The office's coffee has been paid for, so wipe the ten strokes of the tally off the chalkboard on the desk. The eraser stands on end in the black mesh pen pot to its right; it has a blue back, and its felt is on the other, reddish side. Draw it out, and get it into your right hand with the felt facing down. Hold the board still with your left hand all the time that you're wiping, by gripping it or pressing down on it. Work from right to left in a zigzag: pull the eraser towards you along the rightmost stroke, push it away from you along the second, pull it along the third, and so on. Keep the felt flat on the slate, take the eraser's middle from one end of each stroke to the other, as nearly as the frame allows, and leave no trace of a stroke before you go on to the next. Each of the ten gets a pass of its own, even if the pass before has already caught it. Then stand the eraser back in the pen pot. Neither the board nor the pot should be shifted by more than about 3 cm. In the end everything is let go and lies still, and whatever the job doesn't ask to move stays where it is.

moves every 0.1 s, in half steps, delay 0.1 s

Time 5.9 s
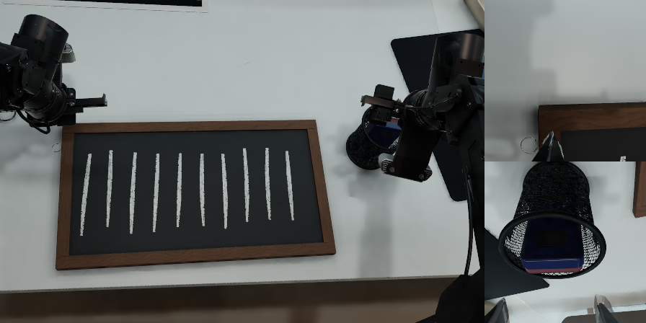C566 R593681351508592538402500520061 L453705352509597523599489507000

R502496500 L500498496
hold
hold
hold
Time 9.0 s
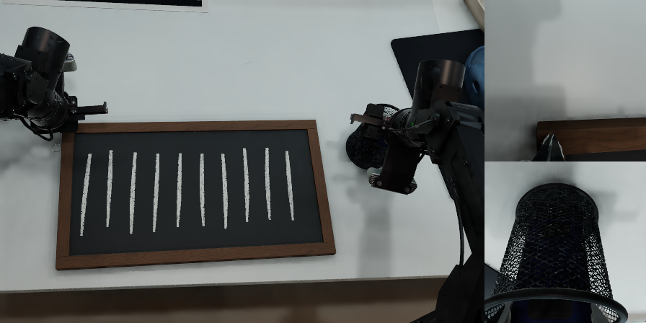C566 R594695351508592539402500520051 L453712353510597523599488508000

R498418494 L500516498
R498388496 L498516498
R498378494 L498516498
R498382492 L500514498
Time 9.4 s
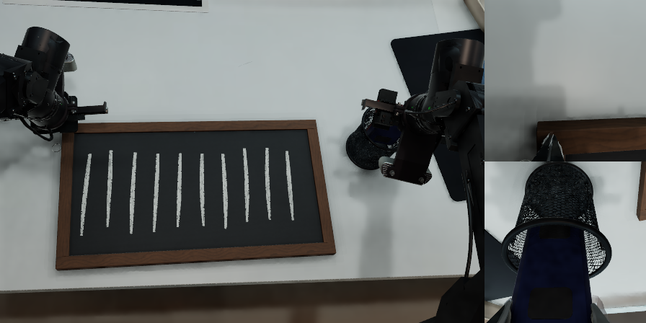C566 R594680351508592539402500520051 L453712353510597523599488508000

R490404491498514506490 L500514498
R483426491499526512490 L500516498
R485468491501552524490 L500516498
R494488496504572532490 L500514498
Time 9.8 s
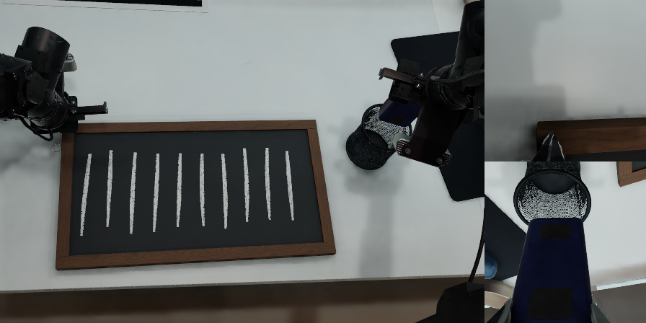C566 R592662350508592539405495530051 L453712353510597523599488508000

R500498500508592541490 L500514498
R500496502509602547490 L500516498
R498494504511608549490 L500516498
R498494504511610551490 L500514498
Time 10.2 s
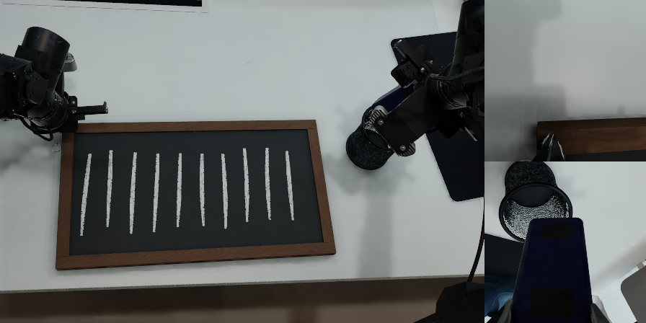C566 R592663349507592538438474574051 L453712353510597523599488508000

R500494504511602547490 L500516498
R498494504511594543490 L500516498
R476494495514572535490 L500516498
R455494487518552529490 L498516498
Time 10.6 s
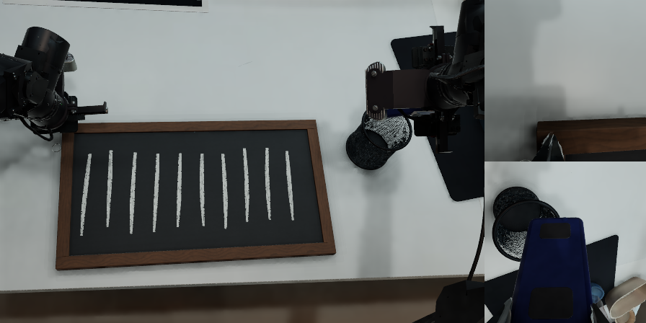C566 R591663348507592538498462592051 L453712353510597523599488508000

R441494482523540525490 L500516498
R441494486525540526490 L500516498
R445502489523540525490 L500514498
R444506491522538527490 L500514498
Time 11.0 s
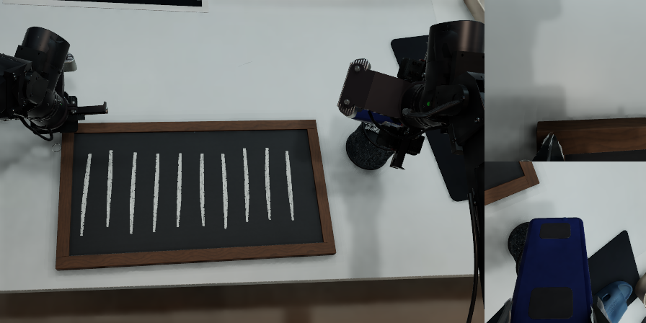C566 R581665343504589546527455585051 L453712353510597523599488508000

R448512491522538527490 L500516498
R448514493524538529490 L500516498
R452520495524536529490 L500516498
R454522497524536531490 L500516498
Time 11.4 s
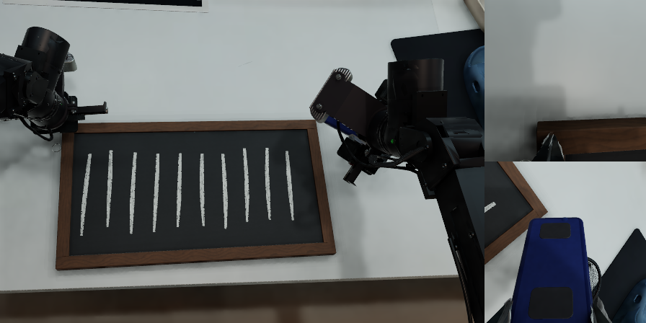C566 R571670338501584554551453572051 L453712353510597523599488508000

R460526500524536531490 L500514498
R462528502524536533490 L500514498
R464532504522534533490 L500516498
R466532506522534535490 L498516498
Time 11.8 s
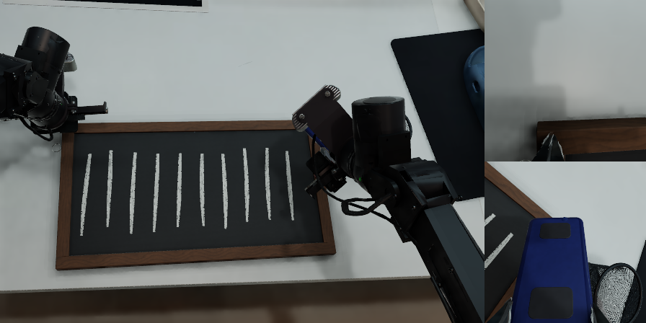C566 R563679335499579561572458555051 L453712353510597523599488508000

R470534506524532537490 L498514498
R471534508524532537490 L500516498
R473534510524532537490 L500516498
R475536511524530539490 L500516498
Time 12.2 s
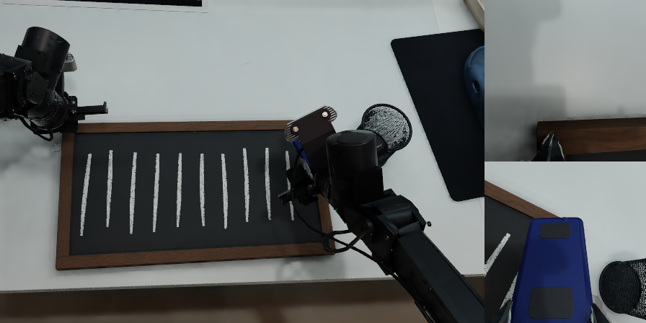C566 R558690333497573568588469537051 L453712353510597523599488508000

R479536511524530539490 L500516498
R481538513522528539490 L500514498
R481536515522528541490 L500514498
R483536513522526541490 L500516498
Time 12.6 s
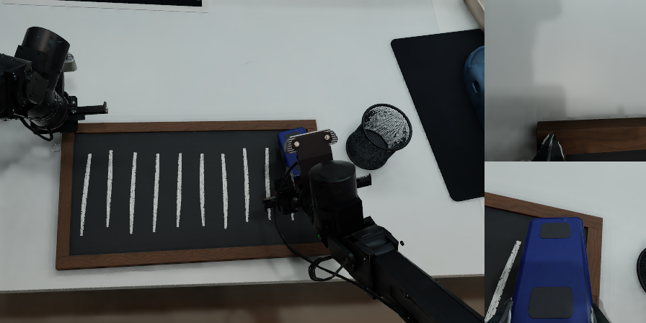C566 R555701332494566575597486519051 L453712353510597523599488508000

R487512515518518529490 L500516498
R491504517515510517490 L500514498
R493512516512504507490 L500516498
R495510510508502504490 L500516498
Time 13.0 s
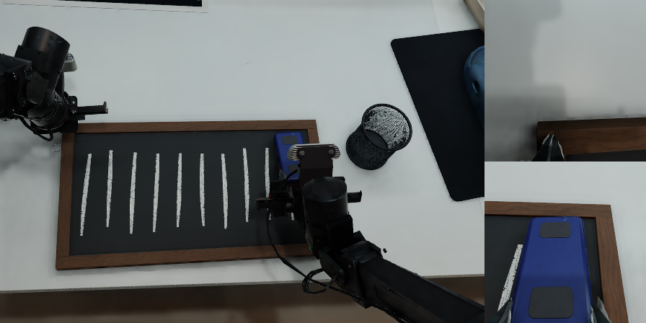C566 R553708333493560580600499510051 L453712353510597523599488508000

R498510506 L500516498
R498516502 L500514498
R498520500 L500514498
R498514498 L498516498
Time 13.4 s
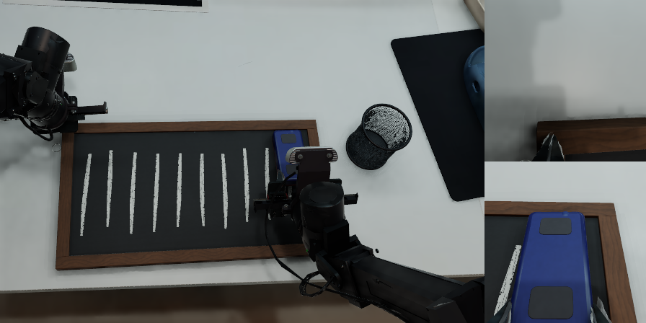C566 R553710334492557581600500509051 L453712353510597523599488508000

R498512498500502500505 L498516498
R498516498 L500514498
R500516498 L500514498
R500510498500500500514 L500516498
